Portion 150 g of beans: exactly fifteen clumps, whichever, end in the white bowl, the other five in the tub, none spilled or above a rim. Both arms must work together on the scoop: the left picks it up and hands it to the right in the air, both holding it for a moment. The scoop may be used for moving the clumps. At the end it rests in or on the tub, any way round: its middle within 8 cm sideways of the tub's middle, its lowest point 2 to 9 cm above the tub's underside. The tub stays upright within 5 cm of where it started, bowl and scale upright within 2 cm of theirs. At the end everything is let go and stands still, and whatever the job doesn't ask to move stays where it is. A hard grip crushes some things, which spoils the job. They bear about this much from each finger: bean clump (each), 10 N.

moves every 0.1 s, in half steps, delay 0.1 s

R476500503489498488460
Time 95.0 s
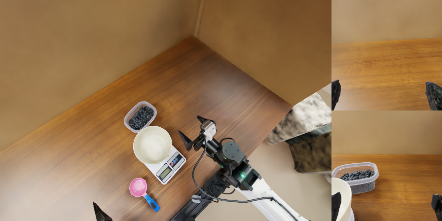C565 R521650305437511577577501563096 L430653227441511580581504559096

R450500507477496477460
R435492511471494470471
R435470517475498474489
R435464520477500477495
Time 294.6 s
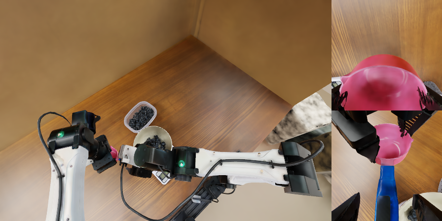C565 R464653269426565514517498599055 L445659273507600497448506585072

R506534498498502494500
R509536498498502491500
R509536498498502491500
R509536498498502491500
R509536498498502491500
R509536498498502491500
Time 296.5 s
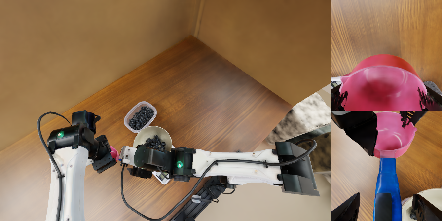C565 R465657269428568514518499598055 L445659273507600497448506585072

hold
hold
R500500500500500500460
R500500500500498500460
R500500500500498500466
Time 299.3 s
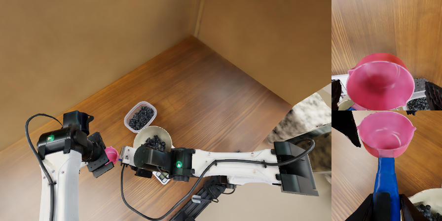C565 R465658269428568514518498598024 L441651272505600505446499584095

R500496500 L469458458510506505500
R500496500 L467482441500508503500
R503490503 L460494421494508502500
R505484506 L457496415493508501500
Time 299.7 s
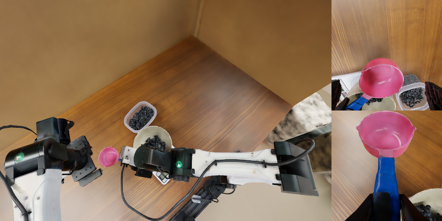C565 R465658269428568514517498598024 L435645266503599510445493584095

R517462520 L462496417493508501500
R526440530 L466498421493510501500
R525426550501498504490 L481502445493510501500
R518418556502496506490 L494506466494510500500
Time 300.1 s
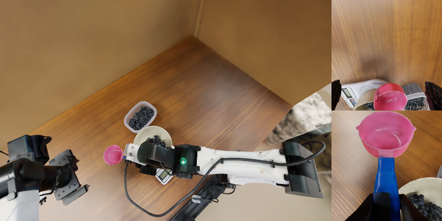C565 R470654273431571514518499598024 L427643254502600508445494583095

R518436564503492503490 L504508480494510500500
R518452566503488500490 L505508482494506500500
R521462569503484497490 L504508483496506501500
R518464569503482497490 L504508483494504500500
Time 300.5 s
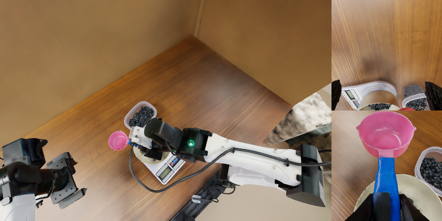C565 R476648286433573514519498598024 L427643254503600508447495584095

R515470569503482497490 L505506482494504500500
R515476569503480495490 L504504483496504501500
R518478569503480495490 L502504485
R516476573505480496490 L502506485
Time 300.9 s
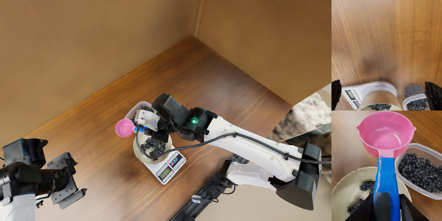C565 R481646299436576511514498599024 L427643254503600508447495584095

R516476573505480496490 L504506483496504501500
R518476575505480496490 L504506483496504501500
R518478575505482496490 L504504483496504501500
R519478576505482496490 L504504483496504501500
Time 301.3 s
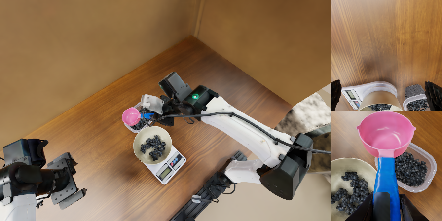C565 R486644310439579508510497599024 L427643254503600508447495584095

R515496566503484497490 L504504483496504501500
R512514559503486497490 L504504483496504501500
R509538537499488498490 L504504483496504501500
R507546526496490498490 L504504483496504501500
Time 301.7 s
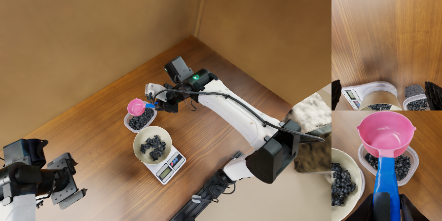C565 R490646322442581506504496600024 L427643253503600507447495585095

R505546517497494500490 L502504487
R504540507494496500490 L499502493
R504542502492496497490 L499502496
R505540503492498497490 L497502497
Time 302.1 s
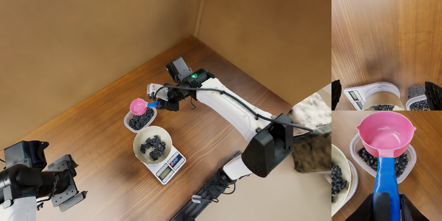C565 R490650324442581505502495600024 L428644252503600507448496585095

R504542505492498499490 L497502497
R505540503492500499490 L497502497
R504536502490498498490 L497502497
R506534500490498498490
